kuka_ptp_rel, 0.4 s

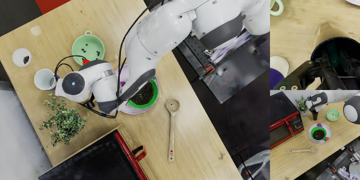R joints -7 33 -2 -103 4 143 -11, 678 -108 102, 11 -1 -99, 4 100 -1, 28. Camera 534 69 1169, -4 -6 -100, -80 60 0

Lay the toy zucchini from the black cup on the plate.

PTP_REL {A1 -0.38, A2 -0.05, A3 0.42, A4 -0.05, A5 -0.36, A6 0.01, A7 0.24}
GRIP(28.3)
